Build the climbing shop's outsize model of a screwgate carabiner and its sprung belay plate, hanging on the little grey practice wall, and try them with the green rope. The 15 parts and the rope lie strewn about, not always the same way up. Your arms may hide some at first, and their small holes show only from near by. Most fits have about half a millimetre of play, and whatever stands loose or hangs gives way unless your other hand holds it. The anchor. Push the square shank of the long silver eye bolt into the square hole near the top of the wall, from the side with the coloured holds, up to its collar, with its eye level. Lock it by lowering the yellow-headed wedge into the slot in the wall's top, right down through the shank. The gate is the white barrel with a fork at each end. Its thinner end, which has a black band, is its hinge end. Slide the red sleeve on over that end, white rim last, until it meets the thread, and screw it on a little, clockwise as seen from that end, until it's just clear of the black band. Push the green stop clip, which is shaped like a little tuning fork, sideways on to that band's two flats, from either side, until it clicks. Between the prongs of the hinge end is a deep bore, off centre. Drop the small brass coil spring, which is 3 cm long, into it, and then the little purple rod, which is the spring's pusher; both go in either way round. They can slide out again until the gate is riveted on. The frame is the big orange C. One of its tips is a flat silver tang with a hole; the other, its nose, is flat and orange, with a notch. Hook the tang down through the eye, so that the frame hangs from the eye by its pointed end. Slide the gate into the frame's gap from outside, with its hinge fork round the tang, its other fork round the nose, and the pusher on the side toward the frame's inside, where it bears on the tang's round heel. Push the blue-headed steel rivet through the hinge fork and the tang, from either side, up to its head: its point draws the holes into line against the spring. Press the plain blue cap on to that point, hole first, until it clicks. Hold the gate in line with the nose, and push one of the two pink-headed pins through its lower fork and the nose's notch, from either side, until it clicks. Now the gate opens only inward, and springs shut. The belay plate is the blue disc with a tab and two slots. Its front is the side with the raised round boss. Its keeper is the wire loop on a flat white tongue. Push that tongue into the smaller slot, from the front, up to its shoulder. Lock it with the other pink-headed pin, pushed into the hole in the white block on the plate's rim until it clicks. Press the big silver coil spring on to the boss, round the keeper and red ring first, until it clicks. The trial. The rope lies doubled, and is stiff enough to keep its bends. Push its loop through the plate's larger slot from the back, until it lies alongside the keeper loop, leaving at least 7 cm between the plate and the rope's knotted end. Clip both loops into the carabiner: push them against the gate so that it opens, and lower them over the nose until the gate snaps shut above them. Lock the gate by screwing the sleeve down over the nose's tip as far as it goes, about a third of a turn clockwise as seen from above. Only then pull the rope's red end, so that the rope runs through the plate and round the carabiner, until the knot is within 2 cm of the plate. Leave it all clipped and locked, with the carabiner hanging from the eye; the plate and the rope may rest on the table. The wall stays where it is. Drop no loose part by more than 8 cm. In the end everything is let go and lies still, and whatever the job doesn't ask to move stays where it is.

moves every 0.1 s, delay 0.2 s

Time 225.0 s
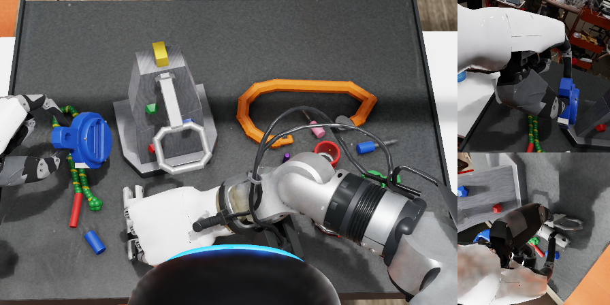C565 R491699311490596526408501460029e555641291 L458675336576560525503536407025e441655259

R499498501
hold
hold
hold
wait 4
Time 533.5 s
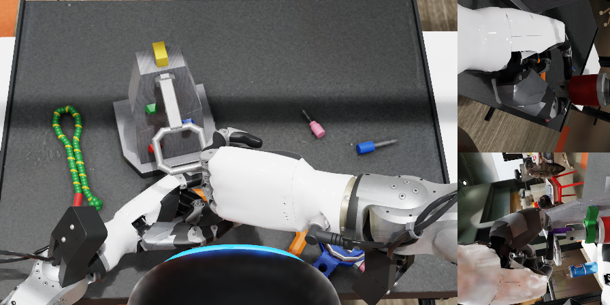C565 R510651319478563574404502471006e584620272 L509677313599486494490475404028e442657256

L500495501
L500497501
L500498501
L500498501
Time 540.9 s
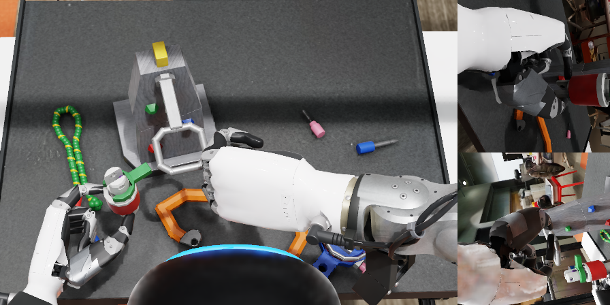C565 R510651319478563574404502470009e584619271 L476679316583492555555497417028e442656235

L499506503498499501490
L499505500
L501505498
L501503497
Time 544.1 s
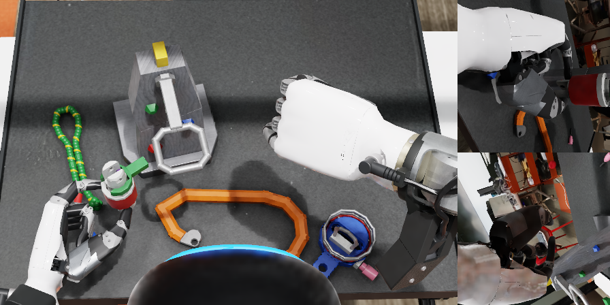C565 R529653330497582557402486514021e585616267 L476681317582494557556496418028e443656236

R508511512486519507500
R507511511486519507505
R505511510486518507505
R504511509486518507505
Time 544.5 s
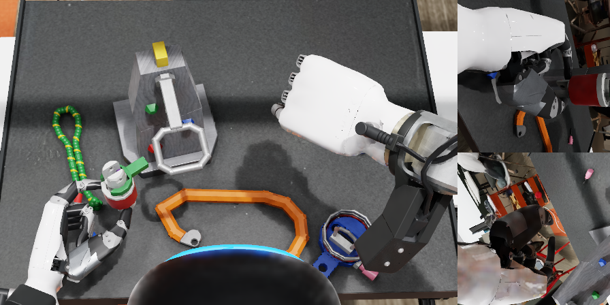C565 R532657334502590544408484535022e584619271 L476681317582494557556496418028e443656236

R503512509487518507500
R501513508487519507505
R501514507487519506500
R500514506487518506505
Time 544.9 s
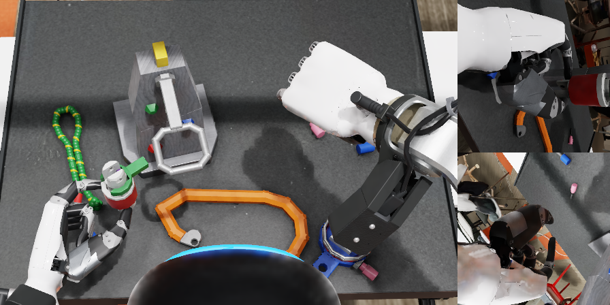C565 R533663337503597526421486559025e581623276 L476681317582494557556496418028e443656236

R499515505487518506500
R498516504487518507500e489516511
R497516504487518507500e488516511
R496515504488518507500
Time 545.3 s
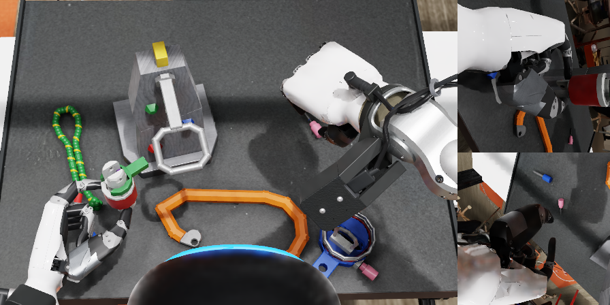C565 R533670338501600508437494577027e578628279 L476681317582494557556496418028e443656236

R497515504489519506500
R494518501488518506500
R494521499487518506500
R493523498487517506500
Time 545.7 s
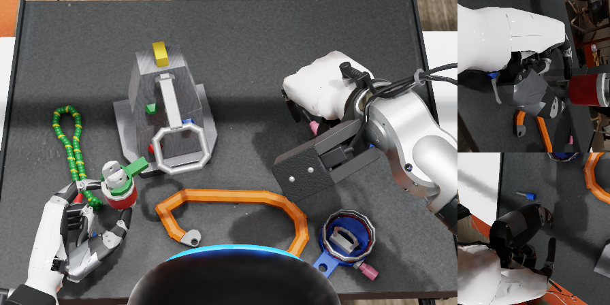C565 R532677339493600494456503590027e574633283 L476681317582494557556496418028e443656236

R492524498487518506500
R490526496487518506500
R490527495487518506500
R489527493487517505500
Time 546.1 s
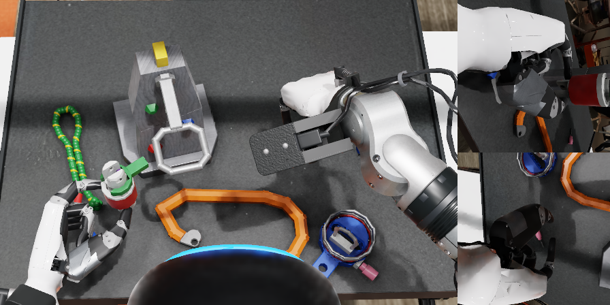C565 R529686338483596480476516596027e568638285 L476681317582494557556496418028e443656236

R488526493488515505500
R491518494492510503500
R492514495495507502500
R491511496497505502500
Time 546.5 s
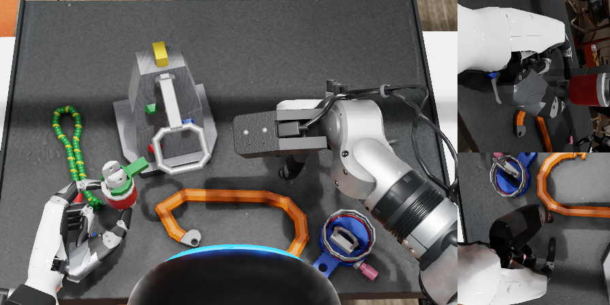C565 R526695335472591470494530595027e563642286 L476681317582494557556496418028e443656236

R489510495497504502500
R491508496498503502500
R491505498498502501500
R491504498499502501500
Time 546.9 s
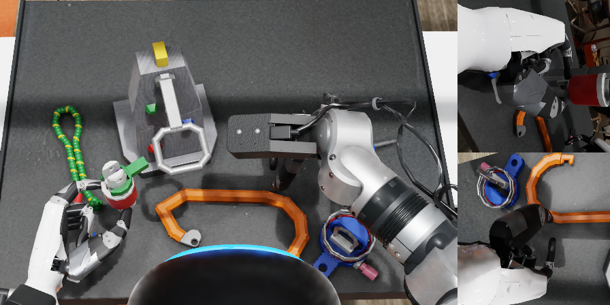C565 R524700333468589468501534594027e560645286 L476681317582494557556496418028e443656236

R491504499499501501500
R492503499499501501500
R491503499499500502500
R493500500
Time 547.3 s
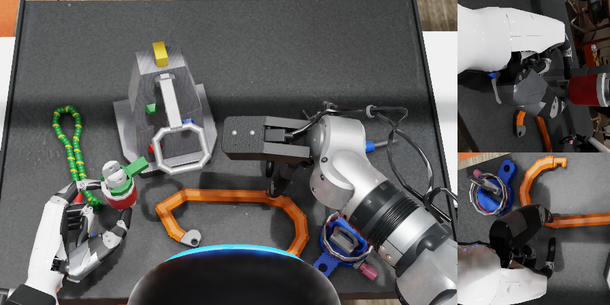C565 R523703332466588466504537593027e558646286 L476681317582494557556496418028e443656236

R494498501
R494497501
R494497501
R495497501
